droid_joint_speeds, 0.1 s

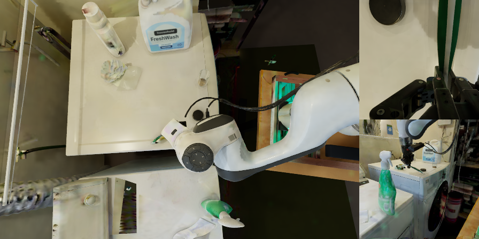R joints 13 14 10 -107 -20 122 22, 596 200 124, 11 -20 -97, -19 96 -22, 11. Camera 598 254 836, 2 -17 -99, -99 -13 0

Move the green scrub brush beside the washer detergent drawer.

[0.00, 0.03, 0.00, -0.02, -0.01, 0.04, 0.01, 1.00]
